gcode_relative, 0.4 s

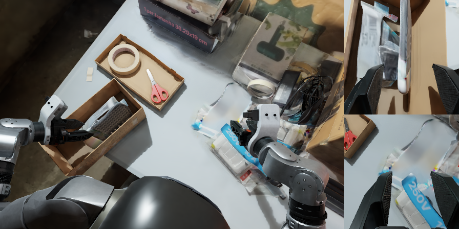R 310 -52 139, 47 51 -72, 52 -82 -25, 40. L 101 300 102, 53 -49 -69, -19 -86 47, 54. Camera 95 25 734, 24 14 -96, 50 -87 0

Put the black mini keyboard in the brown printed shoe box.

T1 G91 G1 X0.0 Y0.0 Z0.0 A0.0 B0.0 C0.0 S41.4
T2 G91 G1 X-0.8 Y4.8 Z20.1 A-3.2 B-0.6 C1.5 S54.6
